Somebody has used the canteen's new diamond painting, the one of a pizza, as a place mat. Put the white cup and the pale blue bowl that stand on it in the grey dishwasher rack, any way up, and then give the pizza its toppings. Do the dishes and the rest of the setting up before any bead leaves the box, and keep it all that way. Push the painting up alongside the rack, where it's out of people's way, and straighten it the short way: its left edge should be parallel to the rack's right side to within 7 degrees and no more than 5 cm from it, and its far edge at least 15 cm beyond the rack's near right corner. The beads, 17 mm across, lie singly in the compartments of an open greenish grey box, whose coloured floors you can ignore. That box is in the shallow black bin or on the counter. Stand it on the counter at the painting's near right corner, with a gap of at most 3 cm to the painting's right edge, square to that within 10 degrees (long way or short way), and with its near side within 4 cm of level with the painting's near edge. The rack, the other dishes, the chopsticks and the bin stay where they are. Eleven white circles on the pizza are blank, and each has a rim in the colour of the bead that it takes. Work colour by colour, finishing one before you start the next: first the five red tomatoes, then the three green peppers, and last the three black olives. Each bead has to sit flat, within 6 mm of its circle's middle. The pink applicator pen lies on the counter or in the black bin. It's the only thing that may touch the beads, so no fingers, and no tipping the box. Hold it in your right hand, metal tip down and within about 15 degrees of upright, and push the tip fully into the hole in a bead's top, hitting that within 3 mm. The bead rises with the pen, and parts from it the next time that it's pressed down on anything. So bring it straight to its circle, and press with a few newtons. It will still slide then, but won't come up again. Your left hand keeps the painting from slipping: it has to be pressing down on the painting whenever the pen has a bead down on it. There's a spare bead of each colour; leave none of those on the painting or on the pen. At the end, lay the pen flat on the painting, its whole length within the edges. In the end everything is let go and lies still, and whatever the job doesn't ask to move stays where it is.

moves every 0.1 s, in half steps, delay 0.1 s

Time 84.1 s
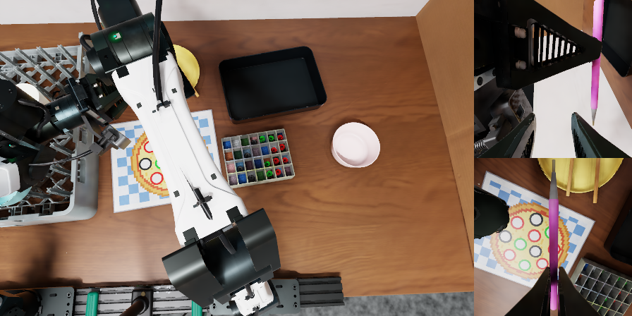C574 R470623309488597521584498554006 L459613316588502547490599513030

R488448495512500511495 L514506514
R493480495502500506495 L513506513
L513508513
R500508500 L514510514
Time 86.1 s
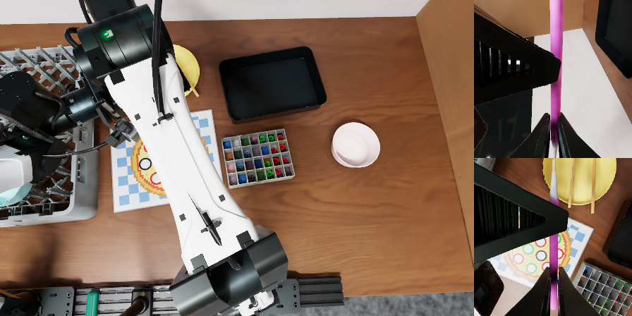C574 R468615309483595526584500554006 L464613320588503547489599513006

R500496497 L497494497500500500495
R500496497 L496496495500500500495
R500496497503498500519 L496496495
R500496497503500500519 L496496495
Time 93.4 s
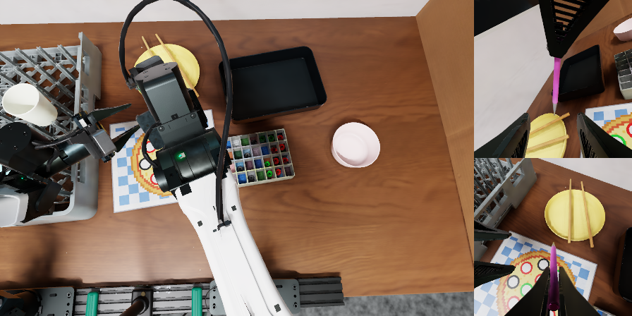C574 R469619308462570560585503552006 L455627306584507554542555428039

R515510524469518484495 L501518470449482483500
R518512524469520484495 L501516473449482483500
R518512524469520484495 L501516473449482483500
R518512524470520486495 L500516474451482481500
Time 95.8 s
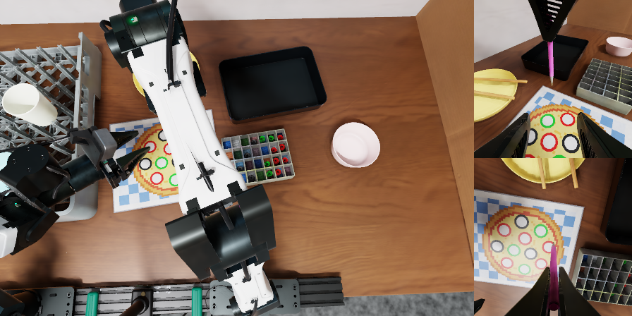C574 R476628313495599514595500531006 L456634295577527558561500420039

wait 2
R529504491500506500495 L496506493499500511460
R558506485502514499495 L490514485499500521460
R583508475502520499495 L489508483505502527485
R591494469503522500495 L488504486510502531500
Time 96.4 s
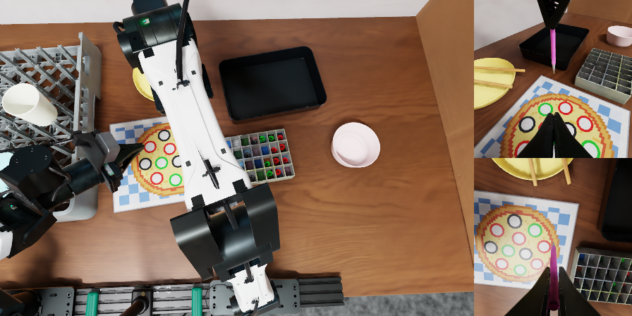C574 R481631313497599513596500527006 L455637293574536557561500421000

R587484467507522502495 L490504488513502534500
R584486467507520502495 L491500492514502533500
R584494464504520502495 L489496496515502534500
R583498465503520500495 L490492501517502533500
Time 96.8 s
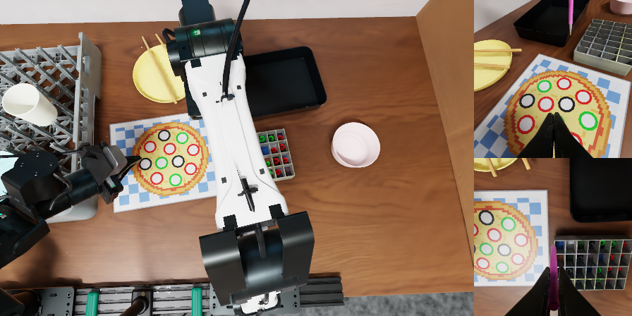C574 R499630309499599515599500512006 L452643286566552554558510419000

R583498465503520500495 L493486504517504533500
R581498466506518501495 L494482505518504532500
R583498465506518501495 L495482504517504530500
R580500465506516501495 L495484504516502531500
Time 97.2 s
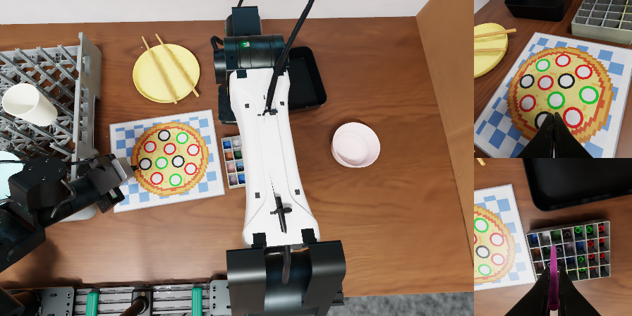C574 R512631306501599515600500498006 L450646283558562553553520418000

R579500463503516500495 L494486505516502531500
R577502464503514500495 L494484505516502531500
R576502466503514500495 L492484506516502531500
R544528474504506502495 L491488502515502537500
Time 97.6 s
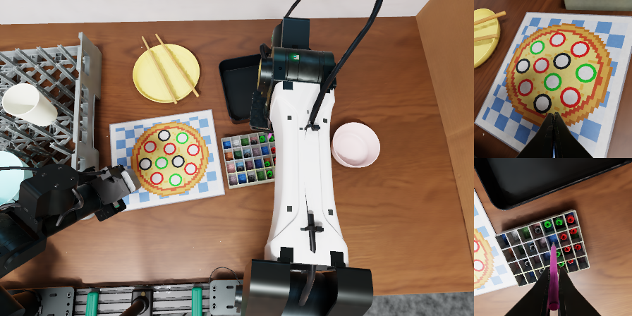C574 R527632302503599515599499484006 L448649278547572552546530417000

R510554481504496502495 L487492497515502543500
R489546481501490502495 L486494496514502545500
R485522479498492501495 L486494499514502545500
R487500487501492502495 L486496499516500547500
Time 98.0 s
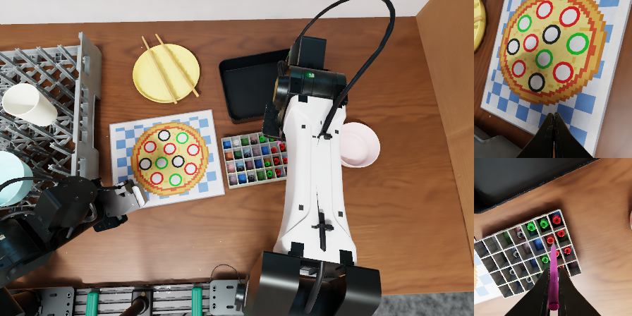C574 R531639301504599516598499481006 L444653273530581551534541415000

R490496491504492502495 L485504497513500549500
R490496491504492502495 L485516497511500548500
R488496489504492502495 L487522500512498542500
R490496491501494502495 L495528509510498528500
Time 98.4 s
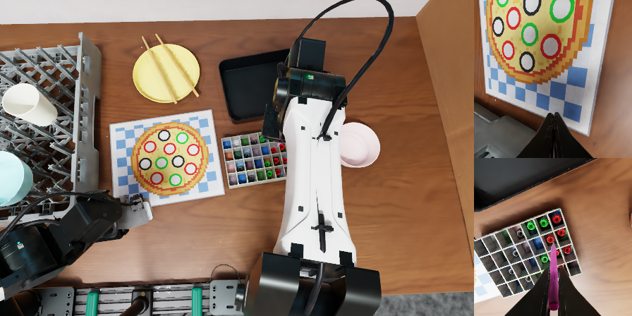C574 R531639300504599516598499482006 L441657268510585552519550415000

R493498495 L500530516510496515500
R495502497 L504528517508496506500
R495502497 L501532510504496505500
L493536504501496507500
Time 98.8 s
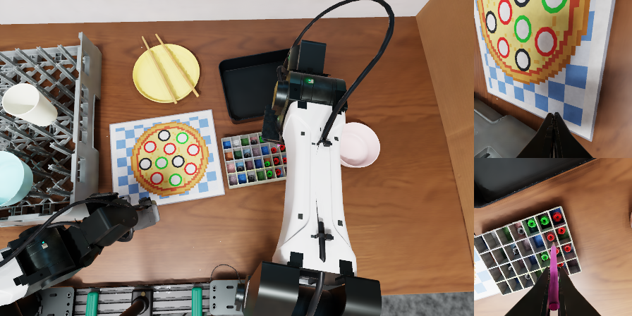C574 R531638299504599517599499483006 L441660269504583555515554417000

L494534502499498506500
L497530503
L497530503
L497530503
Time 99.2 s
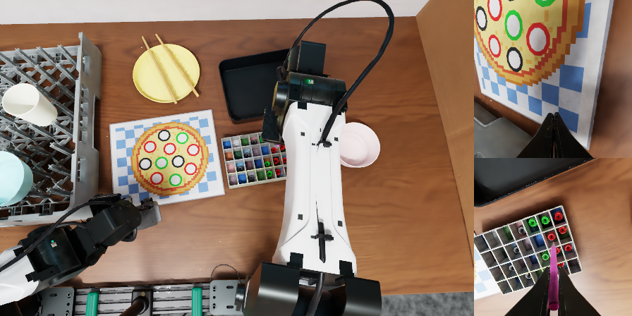C574 R531638299503599517599499483006 L441664269503583556515555418000

L496530501
L496522501
L496516501
L497512503
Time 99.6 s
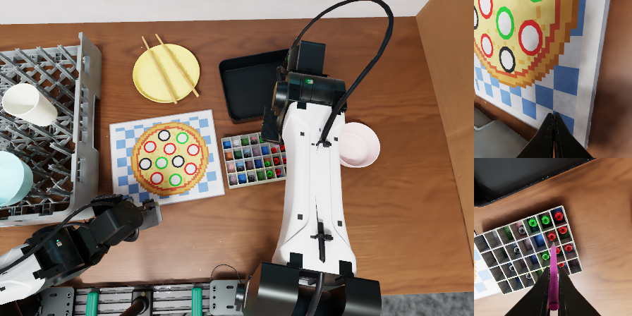C574 R531638299503599517599500484006 L440666269502583555514555417000

L498512504
L498512504
L497510503
L498504501
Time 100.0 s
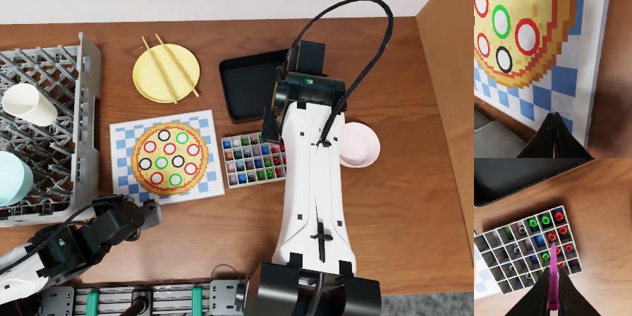C574 R531638299503599517599500484006 L440668269501583555514555417000

L498502501
hold
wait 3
R499510506 L500506500
R499516508 L500510500
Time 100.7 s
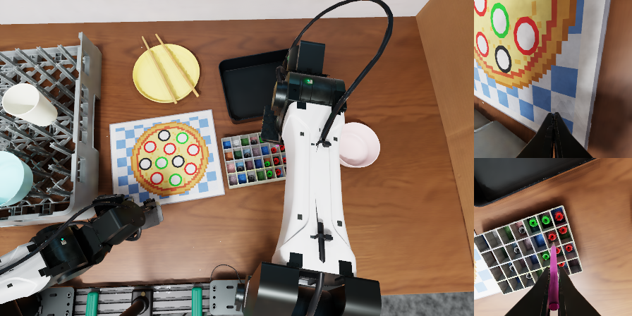C574 R530638299503599517599500484006 L440668269501583556514555418000

R499522511 L498512501
R501528510 L497512500
R501528507498500501495 L498508501
R500526503 L496510495498500501500
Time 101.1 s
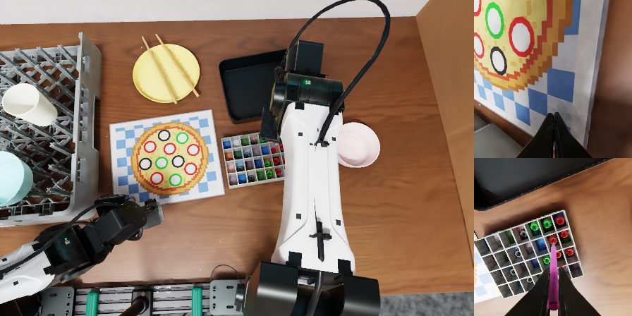C574 R530639301504598519599500484006 L440670269501583556514555418000

R500524503 L495512494497500503500
R500520503 L494514492495500504500
R500520503 L494514492495500504500
R500520503 L494512492
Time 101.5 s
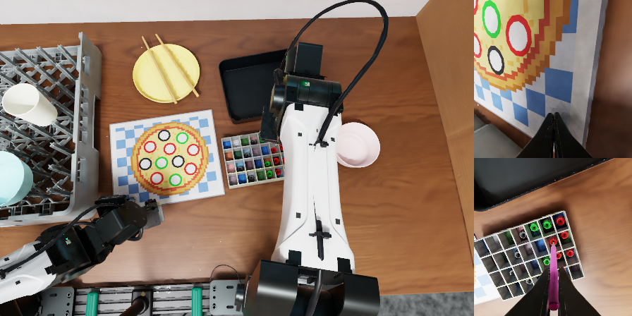C574 R530640301504598519599500484006 L440670269501583556514555418000

R500518500 L494512492
R500516500 L494512492494500502500
R500508500 L494512492494500502500
L494512492
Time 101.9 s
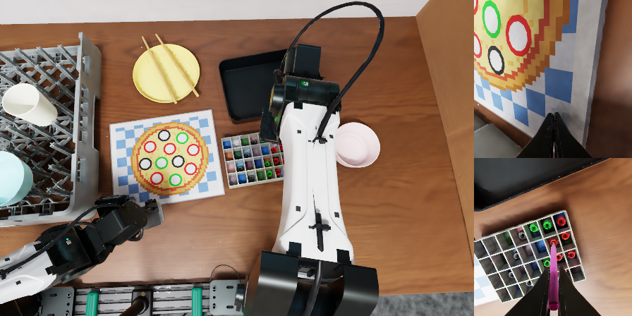C574 R530642301503598518599500484006 L440670269501583556514555418000

L495512491
L495512491
R501510502497500500495 L495512491494500502500
R502516499494500499495 L495512491
R502520499493500501495 L495512491
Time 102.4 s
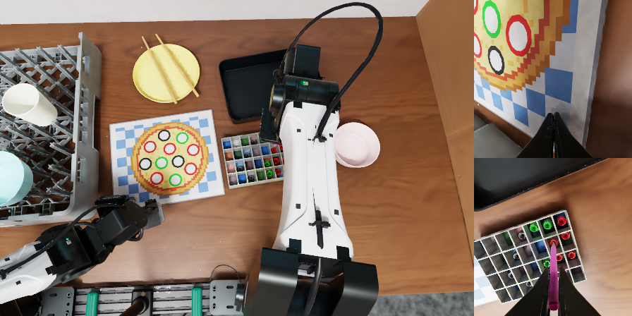C574 R530643301503599516599500484006 L440670269501583556514555418000

R502514499 L494512492
R502512499496500501495 L494512492
R502514499496500501495 L495512491495500504500
R502516499494500499495 L495512491495502504500
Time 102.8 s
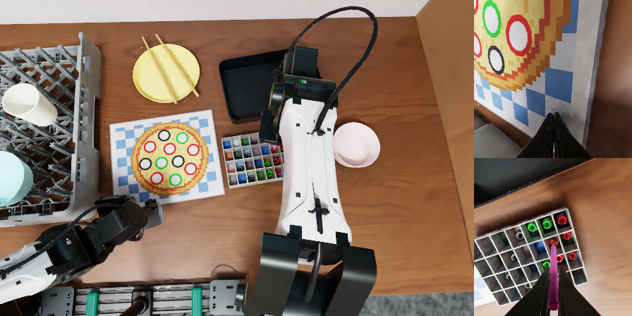C574 R530646301502599513599500484006 L440670269501583556514555418000

R502514499 L494512492
R502512499 L494512492494500502500
R502512499 L494512492494500502500
R502512499 L495512491494502502500
R502512499 L495512491494502502500
R502512499 L495512491494502502500
R502512499 L497512490494502502500
R502510499 L497512490494502502500
R502510499 L495512491494502502500
R502486499503500500495 L495512491494502502500
R500462497512500498495 L495512491494502502500
R501454494513500497495 L497512490494502502500
R502444490515502496495 L495512491494502502500
R502436490516502497495 L495512491494502502500
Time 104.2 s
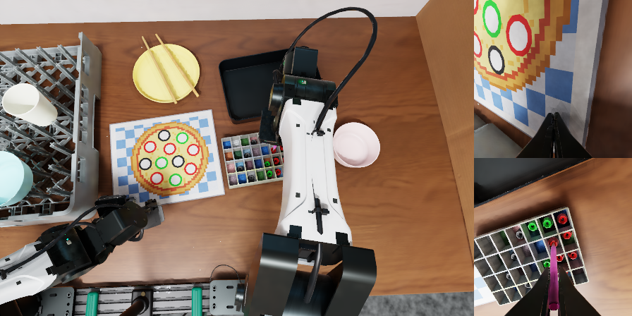C574 R530644301502599516599500484006 L440670269501583556514556418000

R501434486516500497495 L495512491494502502500
R500428487520500496495 L497512490494502502500
R499418490525500495495 L497512490494502502500
R472430500509490498495 L495512491494502502500
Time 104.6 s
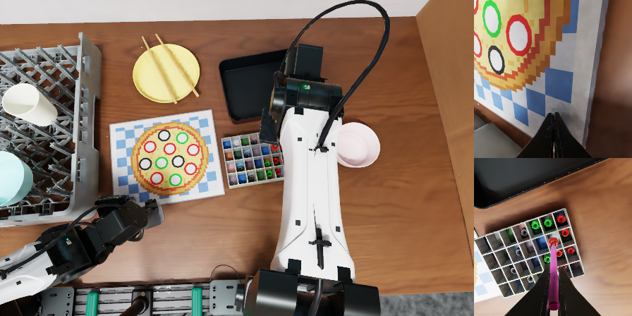C574 R530638300503598521599500484006 L440670269501583556514556418000

R446446511490482501495 L495512491494502502500
R424460524492474499495 L495512491494502502500
R421472530502474499495 L495512491494502502500
R422478516504476499495 L495512491494502502500
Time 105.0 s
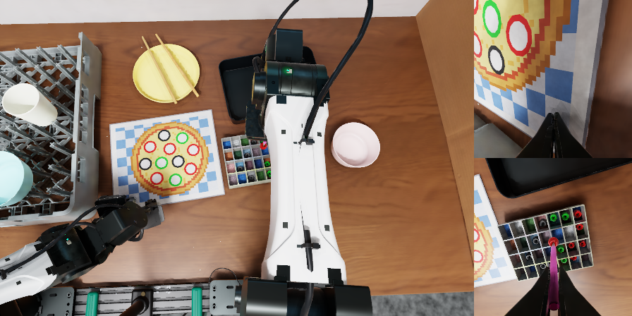C574 R518633300500599515600500498006 L440670269501583556514556418000

R423476514507476499495 L495512491494502502500
R421478514507476499495 L497512490494502502500
R419480512507476499495 L497512490494502502500
R418482514508476501495 L495512491494502502500
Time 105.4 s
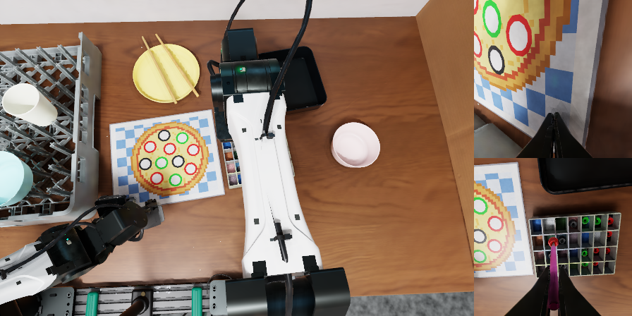C574 R504634300498599514599500514006 L440670269501583556514556418000

R416482515510476502495 L495512491494502502500
R416480518510476502495 L495512491494502502500
R413480518510476502495 L495512491494502502500
R412480519510476502495 L497512490494502502500
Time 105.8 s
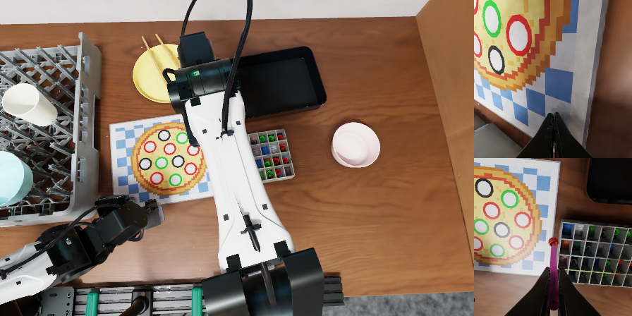C574 R490636299496599513596500529006 L440670269501583556514556418000

R417480519510478502495 L497512490494502502500
R443476519510486502495 L495512491494502502500
R465490521511492504495 L495512491494502502500
R479502522511496504495 L495512491494502502500
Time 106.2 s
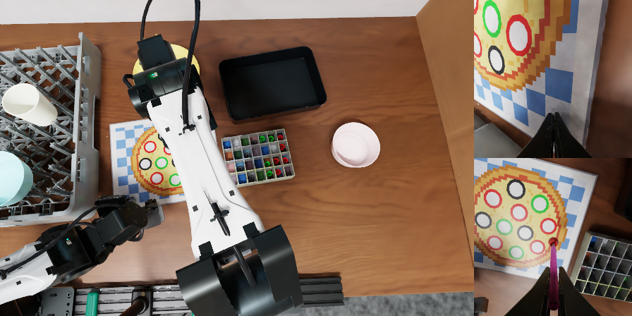C574 R480637300494599513592500539006 L440670269501583556514556418000

R486512517507498502495 L497512490494502502500
R490522503 L497512490494502502500
R496524498 L495512491494502502500
R499518498 L495512491494502502500
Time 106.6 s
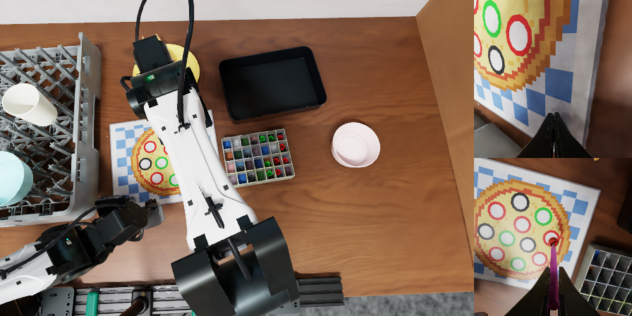C574 R477640303493598516592500540006 L440670269501583556514556418000

R499514498 L495512491494502502500
R500512500 L495512491494502502500
R500514500 L495512491494502502500
R500514500 L495512491494502502500
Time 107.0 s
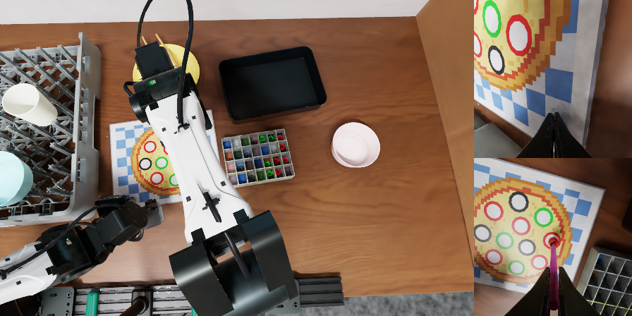C574 R477643303493598516592500540006 L440670269501583556514556418000

R500508497 L497512490494502502500
L495512491494502502500
L495512491494502502500
R498496501 L495512491494502502500
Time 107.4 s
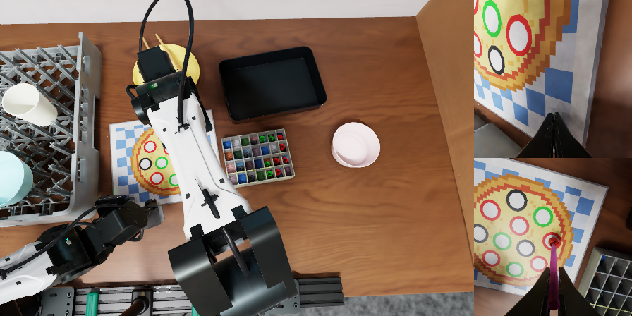C574 R477645303493599515592500540006 L440670269501583556514556418000

R498496501 L495512491494502502500
R500496500 L497512490494502502500
R500496500 L497512490494502502500
R501496502 L495512491494502502500
R501496502 L495512491494502502500
R501496502 L495512491494502502500
R501496502 L495512491494502502500
R501496502 L497512490494502502500
R501496502 L497512490494502502500
R501496502 L495512491494502502500
R501496502 L495512491494502502500
R501496502 L495512491494502502500
R501496502 L495512491494502502500
L495512491494502502500
L497512490494502502500
L495512491494502502500
L495512491494502502500
L495512491494502502500
L495512491494502502500
L497512490494502502500
L497512490494502502500
L495512491494502502500
R499504498500498500495 L495512491494502502500
R497510497497498500495 L495512491494502502500
R497516497 L497512490494502502500
R497516497 L497512490494502502500
R496522495493498498495 L495512491494502502500
R499528493492498496495 L495512491494502502500
R499530493489498496495 L495512491494502502500
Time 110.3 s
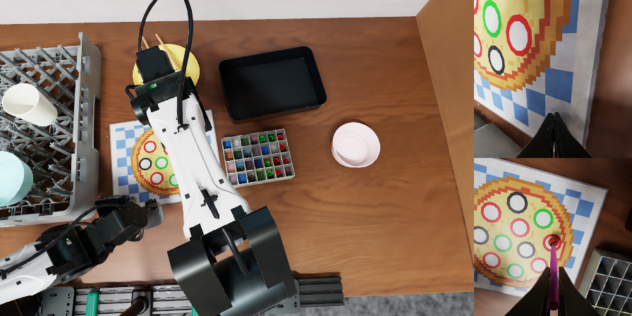C574 R477645303493598516592500540006 L440670269501583556514556418000

R499530493489498496495 L497512490494502502500
R499530493492498496495 L497512490494502502500
R498524494493498498495 L495512491494502502500
R498522494493498498495 L495512491494502502500
R498522494493498498495 L495512491494502502500
R498522494493498498495 L495512491494502502500
R498522494493498498495 L495512491494502502500
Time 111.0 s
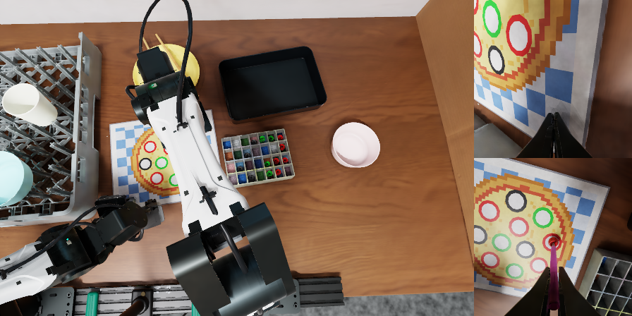C574 R477646303494599515592500540006 L440670269501583556514556418000

R498516494496498498495 L497512490494502502500
R499512496 L495512491494502502500
R499508496 L495512491494502502500
R499508496 L495512491494502502500
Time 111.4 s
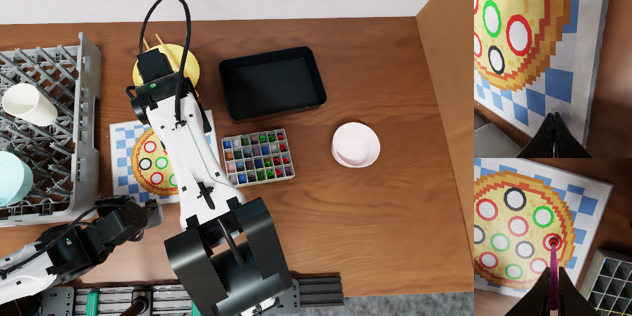C574 R477648303494599513592500540006 L440670269501583556514556418000

R499470498507498505495 L497512490494502502500
R497432500518498509495 L497512490494502502500
R499410498526498512495 L495512491494502502500
R499390498530498514495 L495512491494502502500
R526408500511506507495 L495512491494502502500
R552436501490514498495 L495512491494502502500
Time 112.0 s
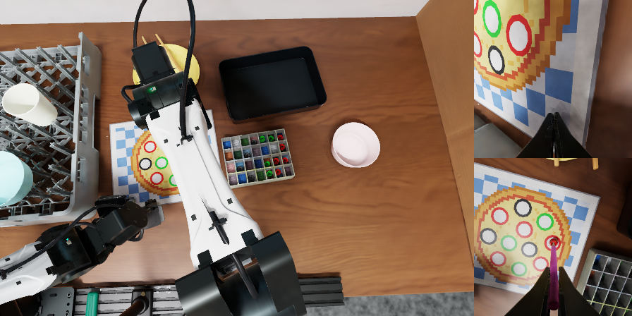C574 R478636301491597521592500540006 L440670269501583556514556418000

R570454509490522498495 L497512490494502502500
R581468516498528501495 L497512490494502502500
R570478506501524502495 L495512491494502502500
R574480498504524502495 L495512491494502502500
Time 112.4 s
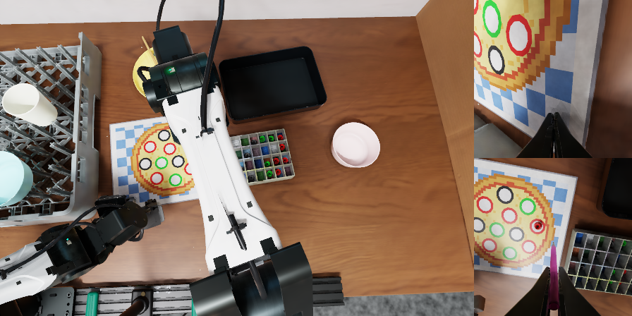C574 R488633301495599515595500531006 L440670269501583556514556418000

R581480488504528502495 L495512491494502502500
R586480481504530502495 L495512491494502502500
R587478480507530502495 L495512491494502502500
R589482478507530502495 L495512491494502502500
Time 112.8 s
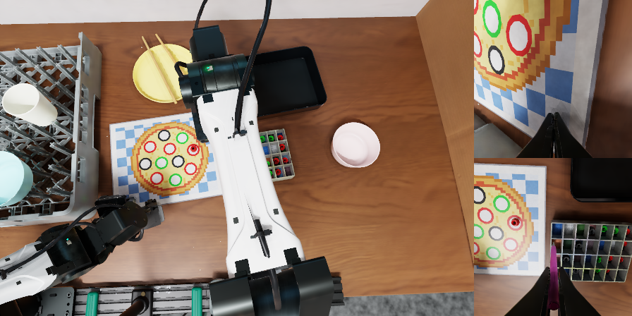C574 R500633300498599515598500518006 L440670269501583556514556418000

R584484479507530502495 L497512490494502502500
R584484482507530502495 L497512490494502502500
R586484481507530502495 L495512491494502502500
R581484482507528502495 L495512491494502502500
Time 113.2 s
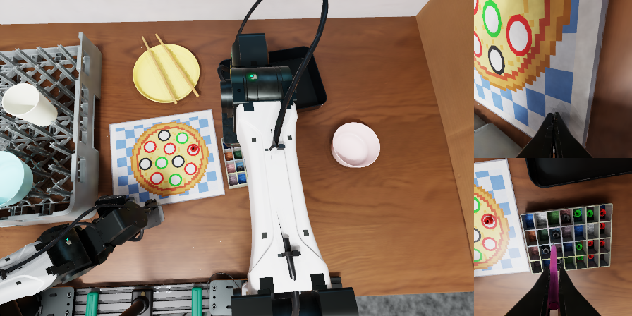C574 R513633297500599515600500503006 L440670269501583556514556418000

R581484482508528501495 L495512491494502502500
R581484482508528501495 L495512491494502502500
R580486480507526499495 L497512490494502502500
R553484485507516499495 L495512491494502502500
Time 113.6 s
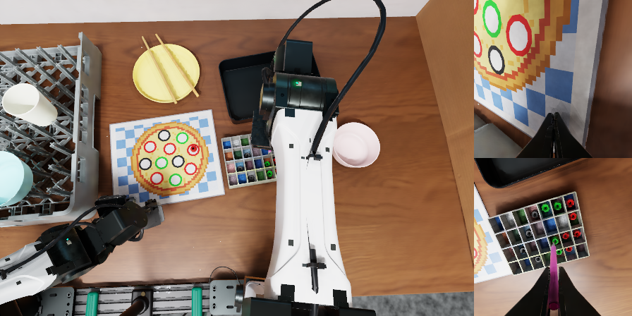C574 R528633294503599515599500484006 L440670269501583556514556418000

R522492492507506499495 L495512491494502502500
R505500496507500499495 L495512491494502502500
R503512495506500501495 L497512490494502502500
R502516493 L497512490494502502500
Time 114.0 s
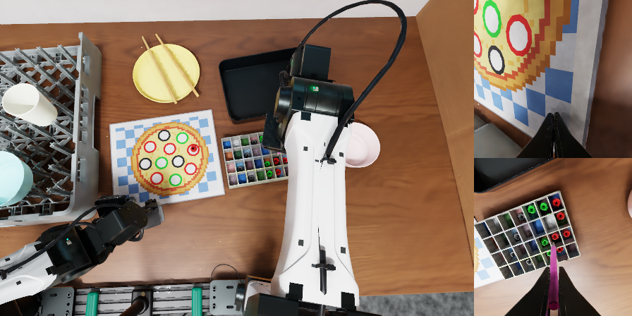C574 R530636294503599515598500481006 L440670269501583556514556418000

R503516495 L495512491494502502500
R503504495506500501495 L495512491494502502500
R503502497506500501495 L495512491494502502500
R504502499507500499495 L497512490494502502500
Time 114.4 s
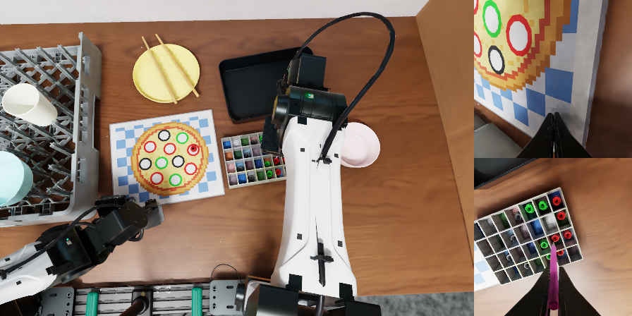C574 R530640294503599515598500481006 L440670269501583556514556418000

R504504499506500501495 L497512490494502502500
R503504497 L495512491494502502500
R503504500 L495512491494502502500
R504506499 L495512491494502502500
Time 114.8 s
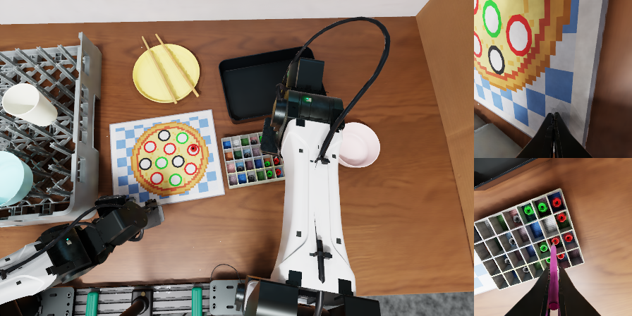C574 R531642294503599516598500481006 L440670269501583556514556418000

R503502497 L495512491494502502500
R503498497 L497512490494502502500
R503496497 L497512490494502502500
R503496497 L495512491494502502500
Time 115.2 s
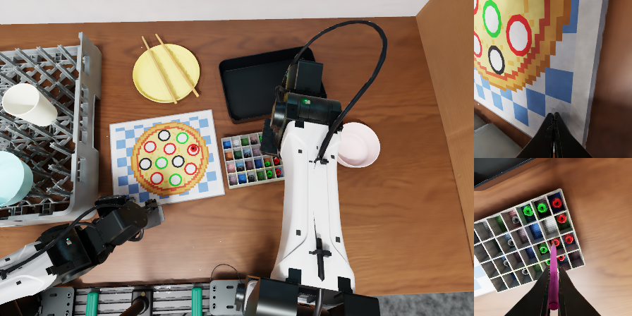C574 R531643294503599516598500481006 L440670269501583556514556418000

R503496497 L495512491494502502500
R504494499 L495512491494502502500
R503492500 L497512490494502502500
R503492500 L497512490494502502500
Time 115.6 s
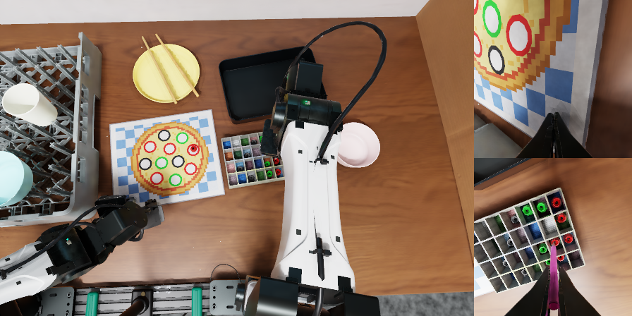C574 R531643294503599516598500481006 L440670269501583556514556418000

R502492499 L495512491494502502500
R500494500 L495512491494502502500
L495512491494502502500
L495512491494502502500
